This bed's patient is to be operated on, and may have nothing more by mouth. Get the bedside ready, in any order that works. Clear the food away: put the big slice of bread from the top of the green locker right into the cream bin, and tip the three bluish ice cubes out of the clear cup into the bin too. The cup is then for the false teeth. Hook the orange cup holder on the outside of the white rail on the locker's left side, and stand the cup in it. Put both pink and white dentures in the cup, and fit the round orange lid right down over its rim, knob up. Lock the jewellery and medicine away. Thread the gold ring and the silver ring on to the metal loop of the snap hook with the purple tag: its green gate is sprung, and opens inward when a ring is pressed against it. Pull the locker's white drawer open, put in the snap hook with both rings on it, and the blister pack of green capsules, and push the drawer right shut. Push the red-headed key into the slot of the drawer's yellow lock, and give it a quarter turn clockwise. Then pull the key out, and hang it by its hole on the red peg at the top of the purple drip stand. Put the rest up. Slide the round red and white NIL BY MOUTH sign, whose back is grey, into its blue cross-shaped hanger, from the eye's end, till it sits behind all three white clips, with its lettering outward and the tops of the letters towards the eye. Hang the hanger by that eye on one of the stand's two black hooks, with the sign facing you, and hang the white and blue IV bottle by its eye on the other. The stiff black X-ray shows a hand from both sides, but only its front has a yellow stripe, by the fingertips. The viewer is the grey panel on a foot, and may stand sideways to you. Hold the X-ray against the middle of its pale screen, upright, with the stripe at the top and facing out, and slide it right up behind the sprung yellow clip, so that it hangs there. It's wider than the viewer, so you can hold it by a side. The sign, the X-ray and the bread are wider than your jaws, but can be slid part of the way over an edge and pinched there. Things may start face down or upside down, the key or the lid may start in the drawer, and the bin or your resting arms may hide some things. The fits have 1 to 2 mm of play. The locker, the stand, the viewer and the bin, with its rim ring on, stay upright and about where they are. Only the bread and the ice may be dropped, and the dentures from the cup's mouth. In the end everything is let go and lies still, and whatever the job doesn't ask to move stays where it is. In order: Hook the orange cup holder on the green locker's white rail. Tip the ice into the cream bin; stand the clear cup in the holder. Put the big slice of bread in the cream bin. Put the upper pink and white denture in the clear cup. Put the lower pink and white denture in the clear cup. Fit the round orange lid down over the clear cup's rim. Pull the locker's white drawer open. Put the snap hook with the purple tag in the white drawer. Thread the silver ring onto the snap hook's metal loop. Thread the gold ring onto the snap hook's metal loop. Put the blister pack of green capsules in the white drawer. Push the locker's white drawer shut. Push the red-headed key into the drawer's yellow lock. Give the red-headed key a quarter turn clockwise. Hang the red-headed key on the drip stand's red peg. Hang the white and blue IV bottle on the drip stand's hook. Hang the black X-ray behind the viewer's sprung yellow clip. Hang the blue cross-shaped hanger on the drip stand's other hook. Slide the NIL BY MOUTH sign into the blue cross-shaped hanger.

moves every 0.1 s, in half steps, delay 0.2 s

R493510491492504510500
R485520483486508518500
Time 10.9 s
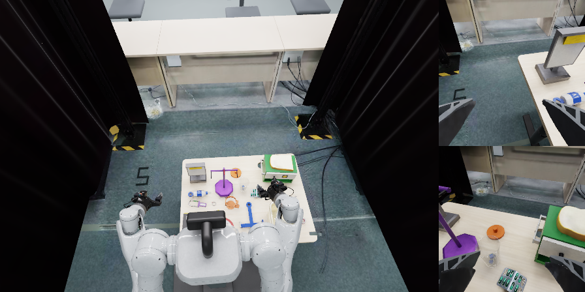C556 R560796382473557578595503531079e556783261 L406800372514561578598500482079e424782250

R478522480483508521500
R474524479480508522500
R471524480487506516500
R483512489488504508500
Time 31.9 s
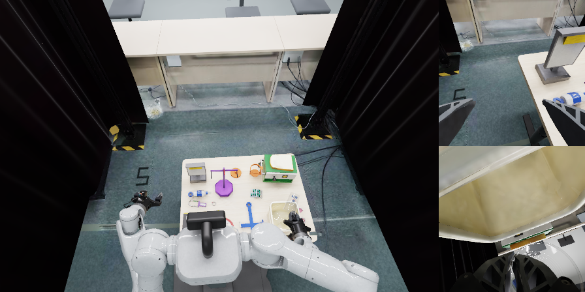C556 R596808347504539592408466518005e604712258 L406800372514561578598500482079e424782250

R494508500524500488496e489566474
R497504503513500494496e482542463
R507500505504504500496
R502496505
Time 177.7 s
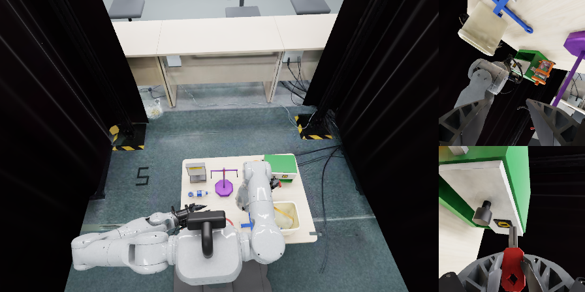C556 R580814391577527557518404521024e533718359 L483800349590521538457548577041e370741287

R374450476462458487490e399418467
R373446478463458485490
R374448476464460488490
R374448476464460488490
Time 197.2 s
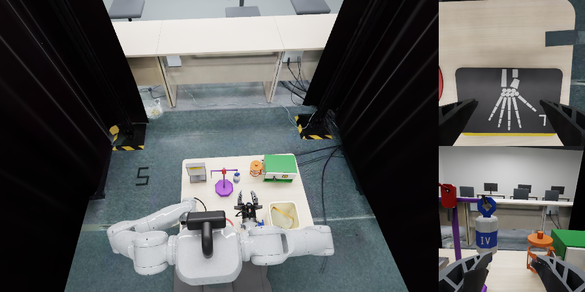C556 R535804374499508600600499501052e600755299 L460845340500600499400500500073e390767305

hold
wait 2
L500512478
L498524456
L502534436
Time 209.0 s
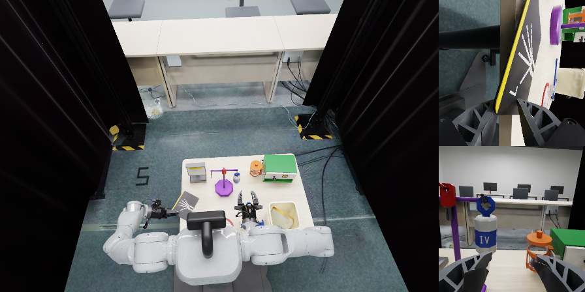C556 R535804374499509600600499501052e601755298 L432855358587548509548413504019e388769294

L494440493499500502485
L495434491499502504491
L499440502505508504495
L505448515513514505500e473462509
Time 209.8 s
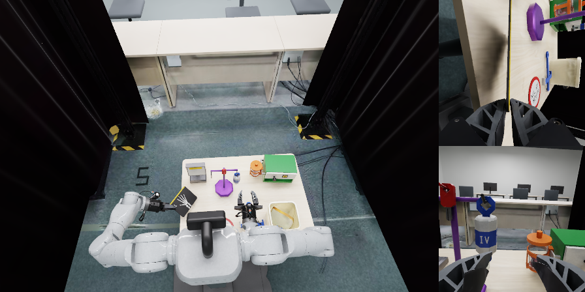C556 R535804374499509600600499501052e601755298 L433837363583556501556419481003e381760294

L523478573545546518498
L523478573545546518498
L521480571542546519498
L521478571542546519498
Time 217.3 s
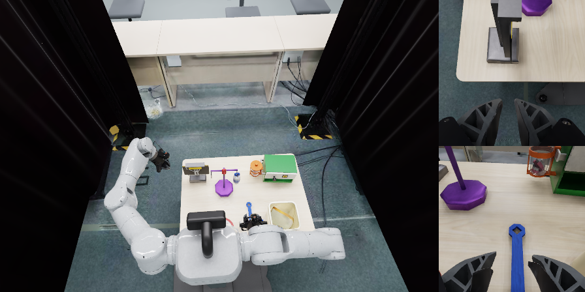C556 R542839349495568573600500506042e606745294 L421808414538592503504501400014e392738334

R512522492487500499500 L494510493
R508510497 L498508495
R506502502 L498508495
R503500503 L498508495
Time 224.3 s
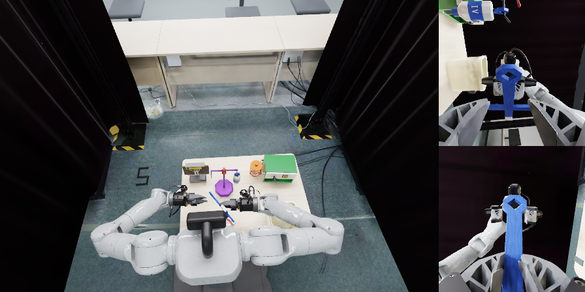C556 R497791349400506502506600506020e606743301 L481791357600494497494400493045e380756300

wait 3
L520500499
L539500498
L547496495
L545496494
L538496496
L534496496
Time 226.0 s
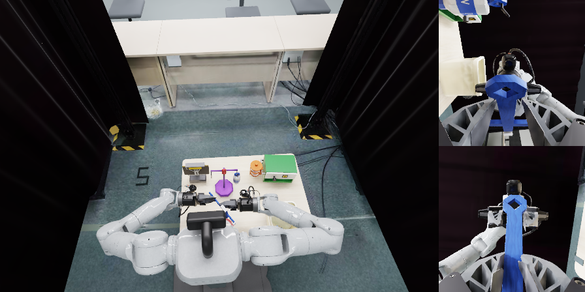C556 R497791349400506502506600506020e606743301 L493791357600494497494400493025e383760303

L500500500500500500481
L501500498500500500481
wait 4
R500500500501500498522
R500500500500500500522
R500498500502500501517
R501498503
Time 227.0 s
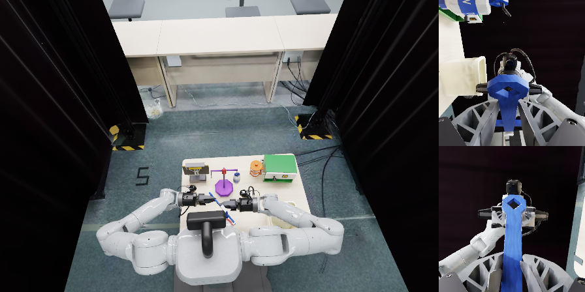C556 R497791348400506502506600506038e606743301 L493791356600495497494400493020e383760302

hold
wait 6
R526498500
R552496499
R577502507
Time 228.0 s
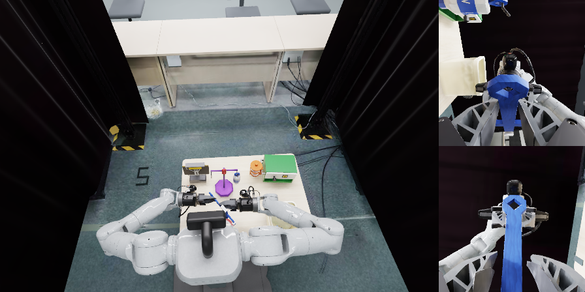C556 R499790348400505502505600507040e606741300 L493791356600494497494400493020e383760302

R587502513
R583504535
R574504553
R553502551 L499502508502494516490e484474502
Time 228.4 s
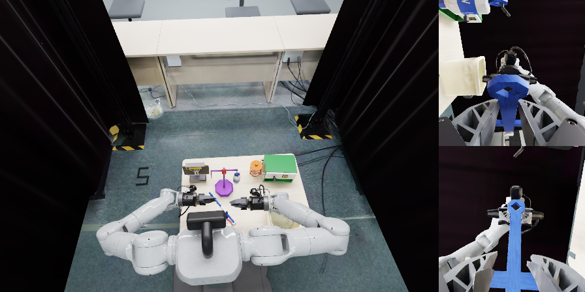C556 R515790351400505501506600506040e608736300 L493791356600494497494400493020e382759302

R535502537 L498504516505490532490e471458497
R515500517 L494498521509488547490
R504498506 L494496526512484556490
L494490526515484560490
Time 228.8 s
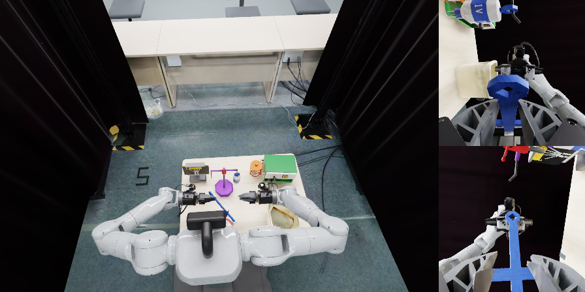C556 R523791359400506502506600507040e607737301 L492794359598517504518402492020e379754302

L497490525513484559490
L496488526513484559490
L496488526513486559490
L500488526514486557490e540522567
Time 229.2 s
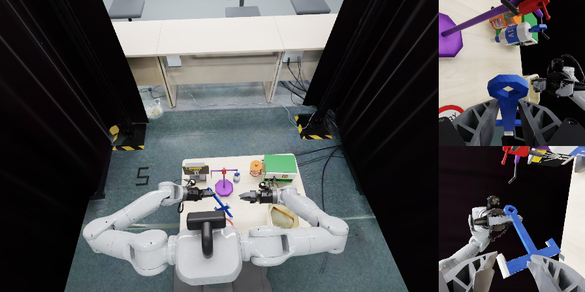C556 R523790359400506502506600507040e607737301 L489795366578559520561422490020e377748306

L502490527514484557490e559532584
L503488525512484556490
L501490524511486558490
L501494524510488551490
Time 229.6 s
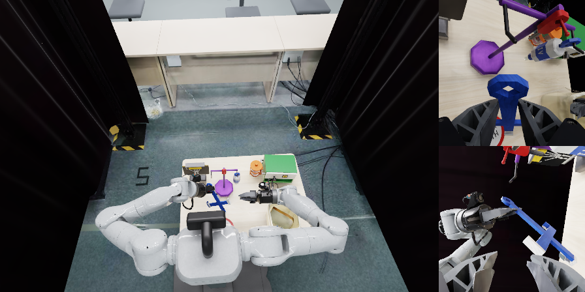C556 R523790359400506502506600507040e607737301 L487795372542584534590457495020e387750321

L502496522509490542490
L500500517507492531490e547398581
L492498516507494526490e538392562
L490498515506494524490
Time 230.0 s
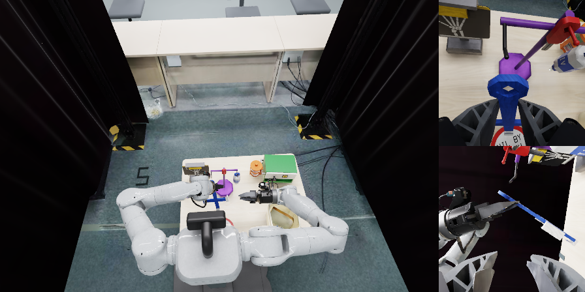C556 R523790359400506502506600507040e607737301 L488794375514590540599484501020e402746338

L492498514506496522490
L494500509504498512490e524452520
L494498504e508474507
L495498502
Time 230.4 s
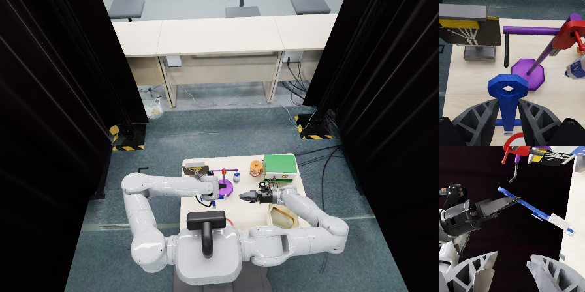C556 R523790359400506502506600507040e607737301 L487794377499590544600499504020e409730347

hold
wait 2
L498506510
L497512523497500501490
L495514528499500502490e505474504
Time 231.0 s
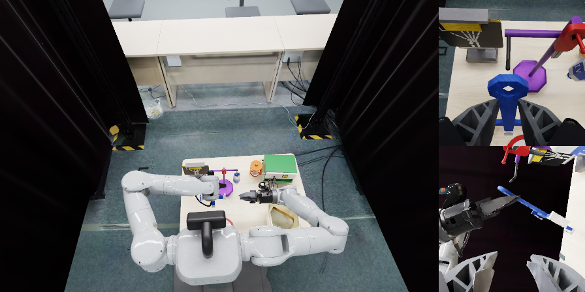C556 R523790359400506502506600507040e607737301 L487794378499590544600499504020e410727348

L496516526502498501490e506466507
L493512528510498502490
L495514524514500501490
L499516519516500502490e512476507
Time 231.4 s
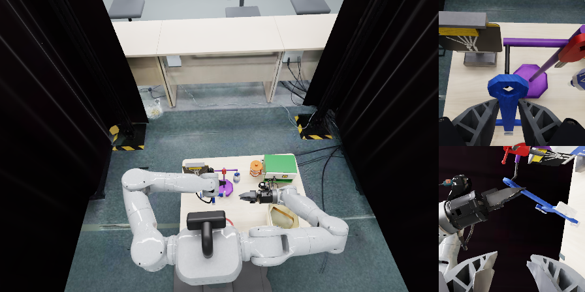C556 R523790359400506502506600507040e607737301 L486797384498589546600500505020e411723349

L499518514514500501490e518468509
L494508519518502503490
L495504517520500504490
L499504513521500502490
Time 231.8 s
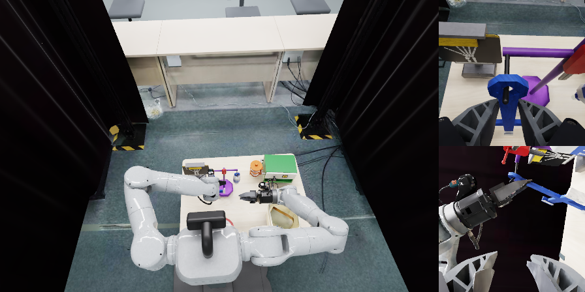C556 R523790359400506502506600507040e607737301 L486800388498583555600499505020e413720350

L498504510519502501490e525478508
L497508507518500503490e529472509
L497504514520500504490
L496508509516502502490
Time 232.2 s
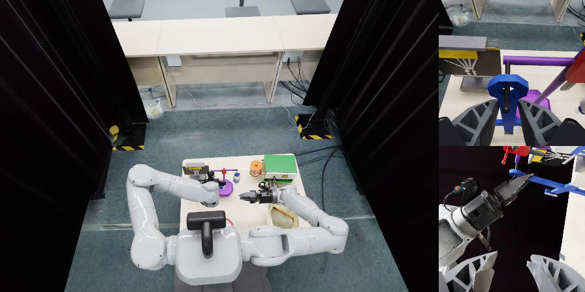C556 R523790359400506502506600507040e607737301 L486800391497573569600499505020e417718351

L495508507514500501490
L497506501507500503490e526484506
L499504497e520482504
hold
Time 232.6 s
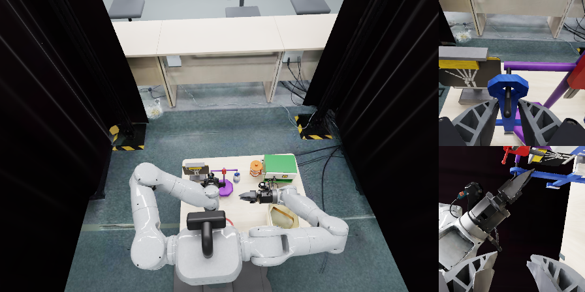C556 R523790359400506502506600507040e607737301 L486802393497566575600500505020e421717352

hold
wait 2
L500500500500500500515
L500500500500500500515
L500500500500500500512
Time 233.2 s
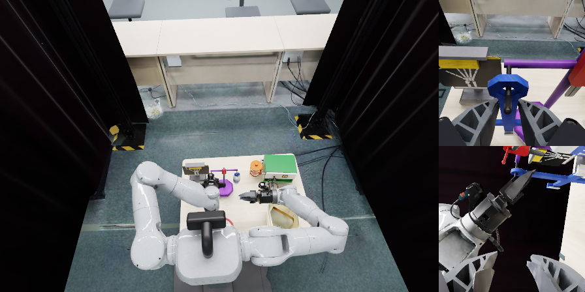C556 R523790359400506502506600507040e607737301 L485801393497565576600500504021e422715352

hold
hold
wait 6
L501486481500500500526
L501470464500500500526
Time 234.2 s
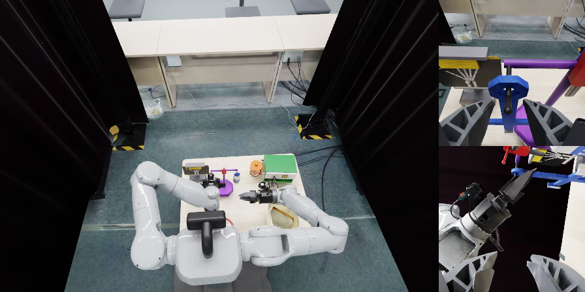C556 R523790359400506502506600507040e607737301 L485801393497565576600500504033e423714352

L509476454497508501514
L514488454494516504500e518458498
L515518450489530511500e516462498
L519538452488542515500
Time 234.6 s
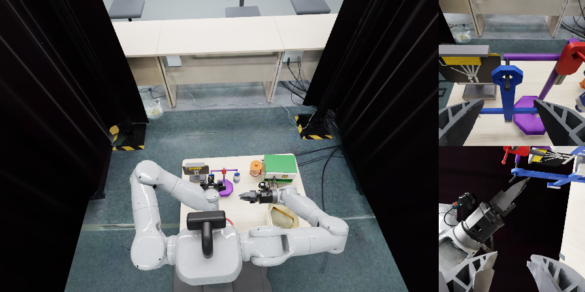C556 R523790359400506502506600507040e607737301 L487798384499568574600501500059e423711352

L519560441482550519500
L523566436479554520500
L521568435479554520500
L524568434479556520500
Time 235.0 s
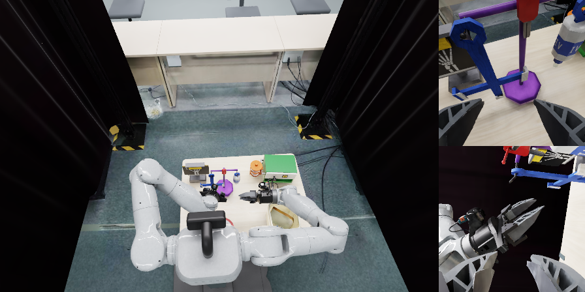C556 R523790359400506502506600507040e607737301 L492807374514575564594510468059e425708352

L523568436479556522500
L522566440479556520500e519518506
L523566442479556520500e523524507
L521570437479554520500
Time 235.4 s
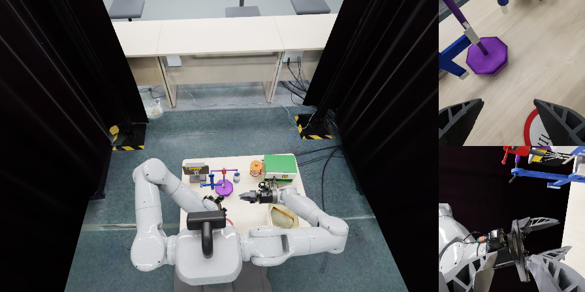C556 R523790359400506502506600507040e607737301 L498822358526588539566514426059e430709353

L524568439482554519500
L522568438479554520500
L521560448483548517500
L518550460486540514500e545536501
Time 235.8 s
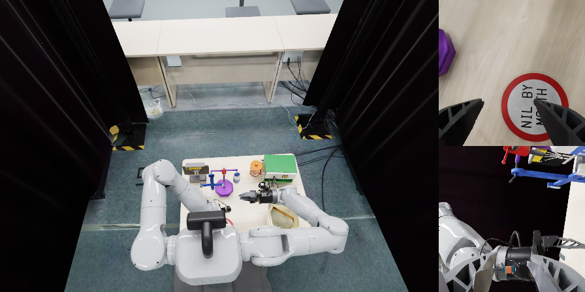C556 R523790359400506502506600507040e607737301 L503837343524596513529506404059e439714354

L511536472491528512500e528532500
L512524481493518506500
L508512490497510503500
L500504500
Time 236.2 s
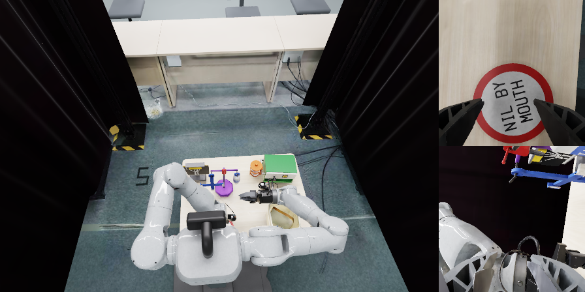C556 R523790359400506502506600507040e607737301 L506844337518598502508500400059e447718354

hold
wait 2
L522514500
L545526501
L559532498
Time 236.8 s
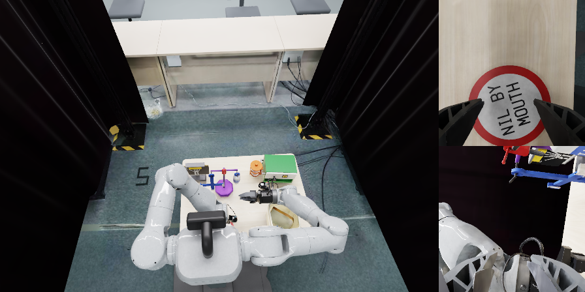C556 R523790359400506502506600507040e607737301 L507845337517599501505500400059e449720354

L561534498e516564491
L538530498e496562494
L517526496
L502516501
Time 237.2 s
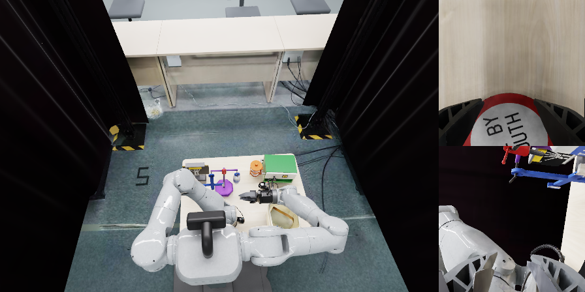C556 R523790359400506502506600507040e607737301 L518852336517599501504500400059e454729352

L499510502
L502508501e486522499
L503508499e481526499
L503504499
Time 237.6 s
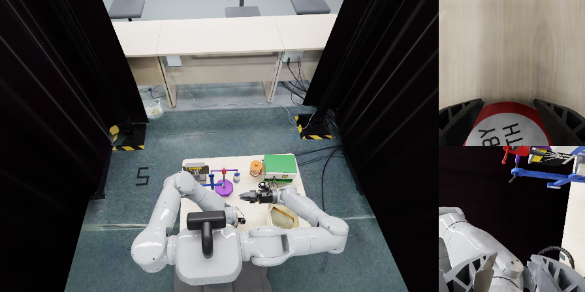C556 R523790359400506502506600507040e607737301 L518855337517599501504500400059e453733352

hold
L500500500
hold
hold
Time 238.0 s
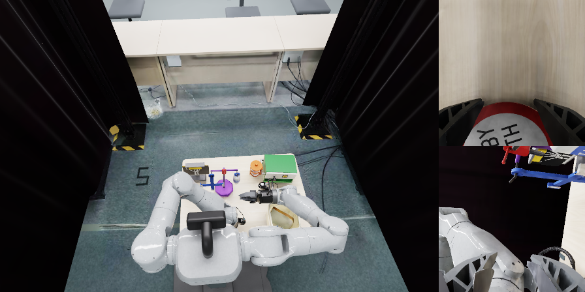C556 R523790359400506502506600507040e607737301 L518855336517599501505500400059e452735352

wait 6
L502500501
L503500503
L497498503
L487498501
L480500501e473508502
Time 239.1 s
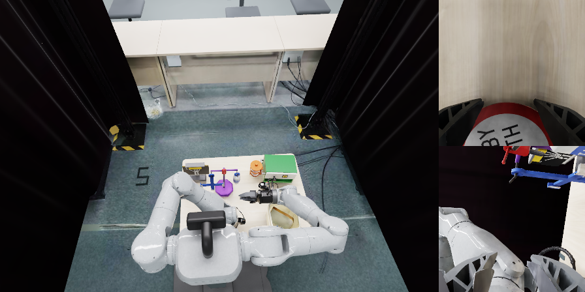C556 R523790359400506502506600507040e607737301 L517855336517599501505500400059e451736352

L478500502e471510502
L475500497
L474498496
L470498501
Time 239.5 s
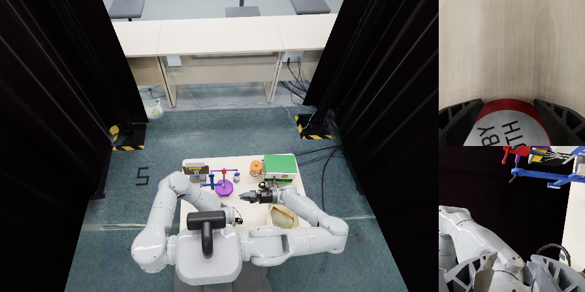C556 R523790359400506502506600507040e607737301 L513855336517599500505500400059e446736352

L467498502
L464500503
L463500500
L463500500
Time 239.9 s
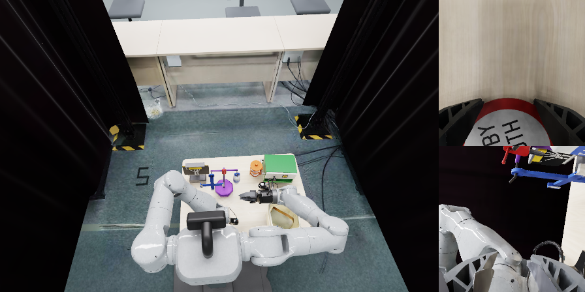C556 R523790359400506502506600507040e607737301 L507855336517598500505499400059e442735353

L463498500e464500499
L463498500e462500498
L465500497
L465500497
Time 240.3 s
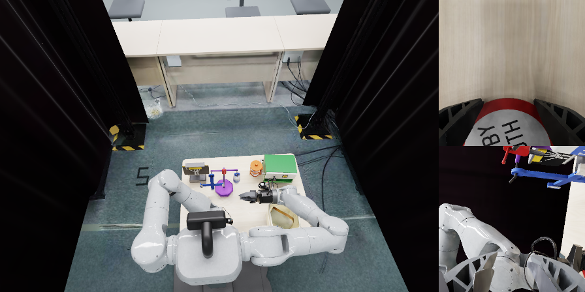C556 R523790359400506502506600507040e607737301 L499855336517599501505500400059e435733353

L463500500
L465498501
L463500500
L463500500
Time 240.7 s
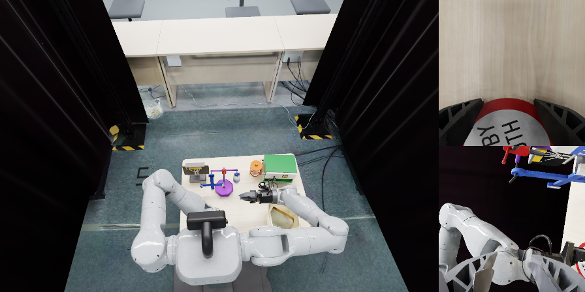C556 R523790359400506502506600507040e607737301 L492855335517599501505500400059e430732353

L464500499e465498495
L464498499e464498492
L465500497
L464500499
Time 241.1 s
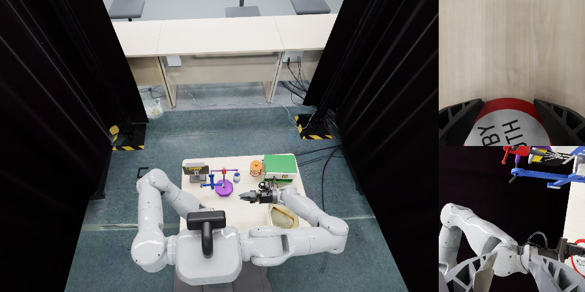C556 R523790359400506502506600507040e607737301 L486855335517598501505500400059e425731352

L463498500
L461498500
L463500500
L463500500
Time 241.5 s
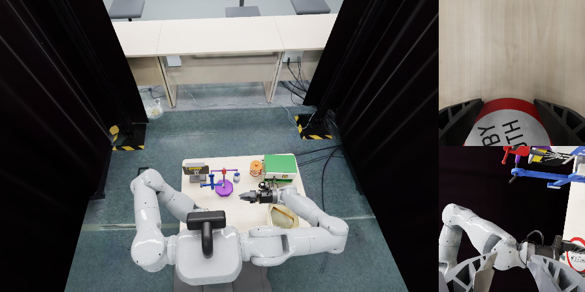C556 R523790359400506502506600507040e607737301 L477855334517598501505500400059e419729351

L463500500e468494489
L460500497e466496489
L457502494
L457502496
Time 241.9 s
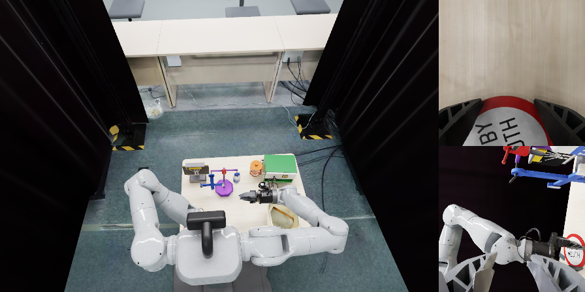C556 R523790359400506502506600507040e607737301 L472854335518598501505500400059e414727350

L456502498
L458502498
L458502498
L458502496
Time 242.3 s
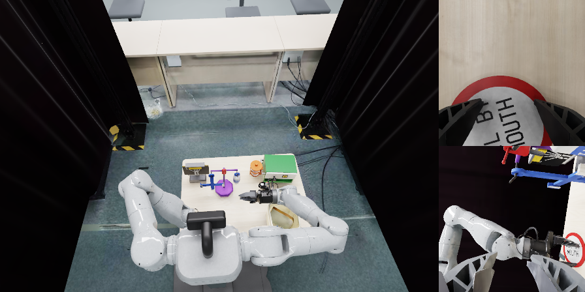C556 R523790359400506502506600507040e607737301 L464854334518598501505500400059e408725347

L460502497
L475502499e480498490
L487502499e488502493
L494502500
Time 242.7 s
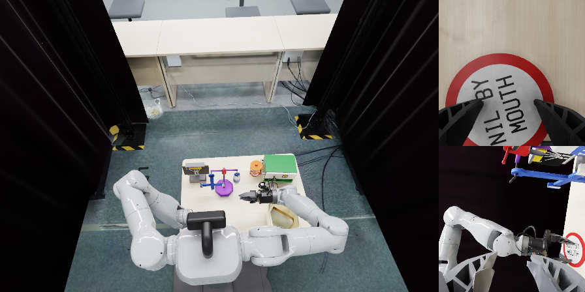C556 R523790359400506502506600507040e607737301 L458854334518598501505500400059e405723346

L496502499
L496502499
L496502499
L496502499
L496502499
L496502499
L496502499
L496502499
L496502499
L496502499
L502476501
L508452501499498502500
L521452517500482500500
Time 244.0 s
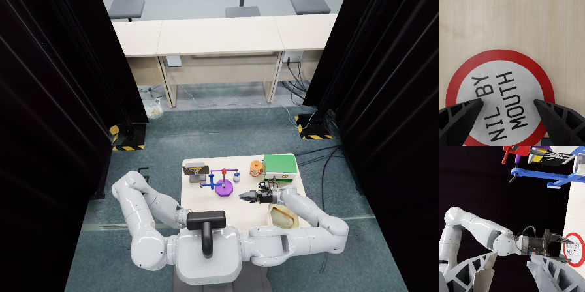C556 R523790359400506502506600507040e607737301 L457853333517599500505499400059e403723345

L528464528503466499500
L528478528503466499500e472516483
L525486518501474498500e478522485
L515492510501486498500
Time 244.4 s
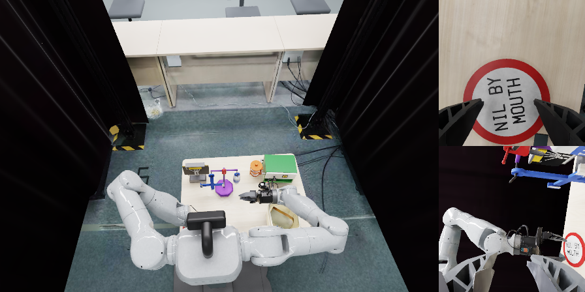C556 R523790359400506502506600507040e607737301 L460846337516599503522500402059e401720344

L507496505
hold
hold
hold
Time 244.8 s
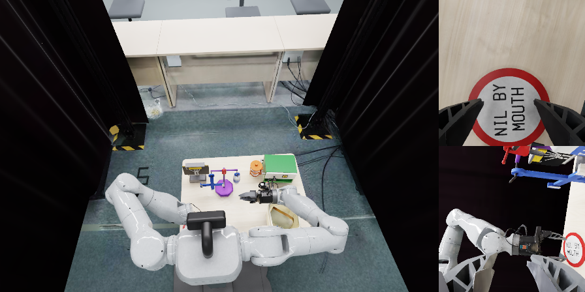C556 R523790359400506502506600507040e607737301 L463845338516599505530500405059e399723342

hold
L522512509
L542526514
L551534518
L549536517
L529530509e519536506
L509524504e503528497
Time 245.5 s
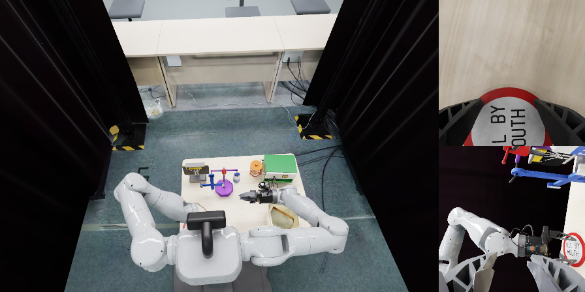C556 R523790359400506502506600507040e607737301 L472851341516599505531500405059e405729345

L502518501
L501510503
L502506501
L504506501
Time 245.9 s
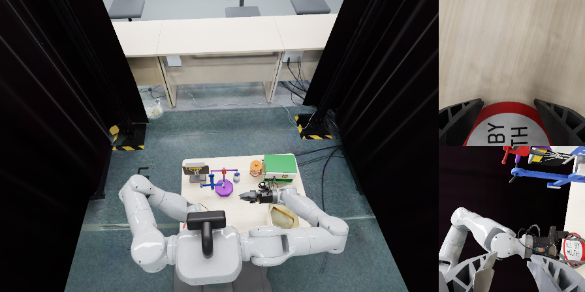C556 R523790359400506502506600507040e607737301 L472855341515599505531500405059e407733346

L504504501
hold
hold
hold
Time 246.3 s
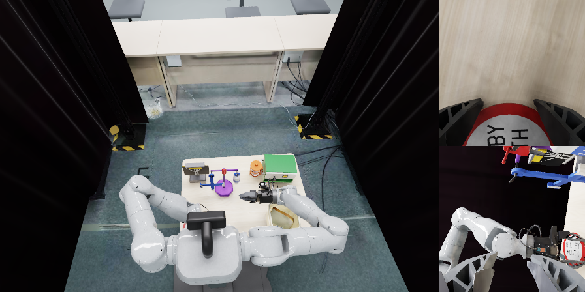C556 R523790359400506502506600507040e607737301 L473855341516599505531500405059e407734345

L502500501
L502496501
L494496498
L484498496
L472500493
L467500491
L461502485
L459502484
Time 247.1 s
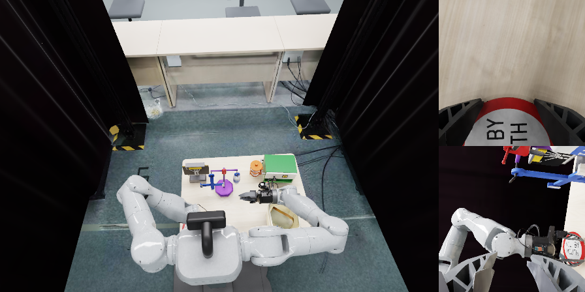C556 R523790359400506502506600507040e607737301 L469854341516598506530500405059e404732344

L456502485e466496478
L458502486e464496477
L463502485
L465502486
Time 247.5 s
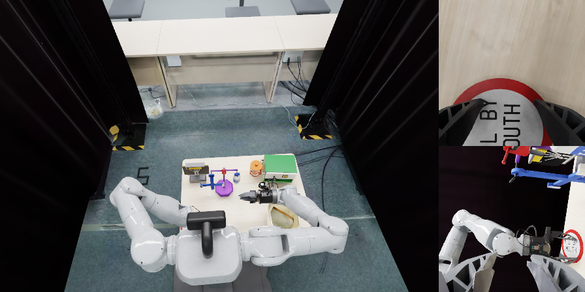C556 R523790359400506502506600507040e607737301 L462854338516598506530500405059e399731341

L475502492
L489502496
L494502498
L496502499
